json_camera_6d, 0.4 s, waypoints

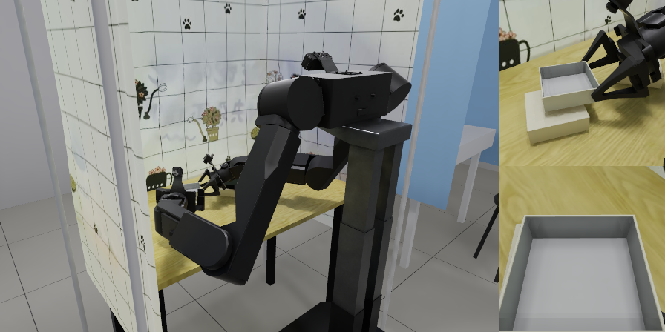R -187 89 1335, -86 52 -2, -23 -35 91, 83. L -207 92 1125, 3 -17 98, 100 2 -3, 99. Camera 598, 0 -94 -34
{"right": {"position": [-0.187, 0.089, 1.335], "rotation": [-0.462, -0.782, -0.419, -0.230, -0.351, 0.908], "gripper": 0.083}, "left": {"position": [-0.207, 0.092, 1.125], "rotation": [0.010, -0.985, -0.174, 0.999, 0.016, -0.032], "gripper": 0.099}}

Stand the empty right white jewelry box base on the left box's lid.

{"right": {"position": [-0.205, 0.102, 1.313], "rotation": [-0.440, -0.794, -0.419, -0.258, -0.335, 0.906], "gripper": 0.080}, "left": {"position": [-0.207, 0.092, 1.125], "rotation": [0.011, -0.985, -0.174, 0.999, 0.017, -0.032], "gripper": 0.099}}
